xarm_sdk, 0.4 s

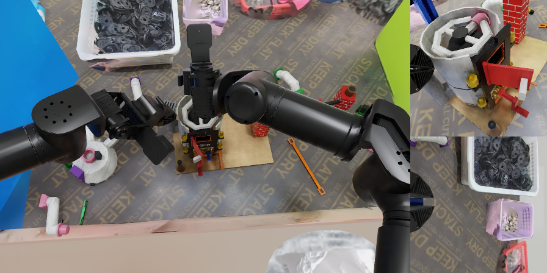R 643 23 210, 72 11 -69, 12 -99 -4, 10. L 541 94 158, 44 -40 -80, -47 66 -59, 0. Camera 146 3 873, 42 0 -91, 0 -100 0
right.set_servo_cartesian([642.6, 23.2, 209.8, -177.1, -46.5, 4.7])
right.set_gripper_position(89)
left.set_servo_cartesian([540.7, 93.7, 157.6, -143.7, 5.8, -139.9])
left.set_gripper_position(0)

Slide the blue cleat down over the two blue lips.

right.set_servo_cartesian([641.8, 24.3, 200.5, -176.8, -46.5, 4.7])
right.set_gripper_position(0)
left.set_servo_cartesian([540.7, 93.7, 157.6, -143.8, 5.9, -139.9])
